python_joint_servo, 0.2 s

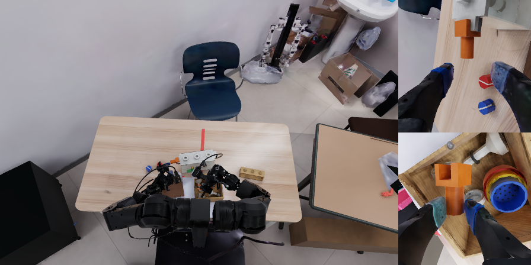R joints 33 23 -65 88 46 9 -76, 205 -7 92, -9 23 -97, 90 -41 -18, 19. L joints 0 -58 48 102 16 11 19, 295 179 139, 82 -22 -52, -57 -24 -79, 40. Camera -176 15 1324, 50 2 -86, 4 -100 1
right.servo_j([0.570, 0.408, -1.128, 1.537, 0.801, 0.163, -1.320])
right.gripper.move(0.019)
left.servo_j([0.003, -1.004, 0.836, 1.776, 0.281, 0.197, 0.336])
left.gripper.move(0.040)

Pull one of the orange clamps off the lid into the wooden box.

right.servo_j([0.556, 0.393, -1.149, 1.486, 0.773, 0.175, -1.262])
right.gripper.move(0.004)
left.servo_j([0.007, -1.018, 0.852, 1.773, 0.353, 0.220, 0.317])
